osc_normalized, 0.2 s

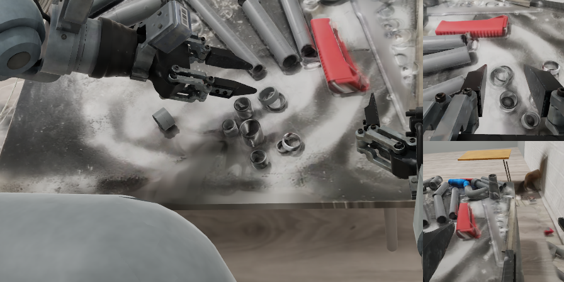R 416 -213 116, 95 14 -29, 14 -99 -3, 101. L 479 -6 61, 19 -78 -60, -97 -26 3, 38. Camera -3 -199 699, 50 29 -82, 15 -96 -25

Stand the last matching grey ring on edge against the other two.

[0.000, 0.000, 0.000, 0.000, 0.000, 0.000, -1.00, 0.027, -0.068, -0.083, -0.091, 0.305, 0.148, 0.24]
